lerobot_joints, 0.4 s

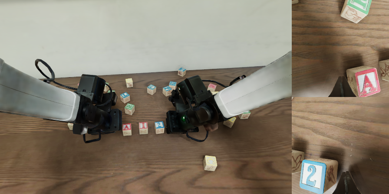R joints 22 108 51 1 -10 19, 382 -63 20, 44 37 -82, 19 -93 -32, 0. L joints -14 103 51 -4 11 -13, 390 117 36, 47 -32 -82, -16 -95 28, 0. Camera -1 43 491, 76 -5 -65, -8 -100 -1
{"right_j1.pos": 21.8, "right_j2.pos": 108.1, "right_j3.pos": 51.2, "right_j4.pos": 1.5, "right_j5.pos": -10.3, "right_j6.pos": 19.5, "right_grip.pos": 0, "left_j1.pos": -14.5, "left_j2.pos": 103.3, "left_j3.pos": 51.0, "left_j4.pos": -4.4, "left_j5.pos": 11.3, "left_j6.pos": -12.7, "left_grip.pos": 0}

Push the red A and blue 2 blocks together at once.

{"right_j1.pos": 21.8, "right_j2.pos": 108.1, "right_j3.pos": 51.2, "right_j4.pos": 1.5, "right_j5.pos": -10.3, "right_j6.pos": 19.5, "right_grip.pos": 0, "left_j1.pos": -13.3, "left_j2.pos": 105.9, "left_j3.pos": 49.3, "left_j4.pos": -0.9, "left_j5.pos": 15.1, "left_j6.pos": -11.5, "left_grip.pos": 0}
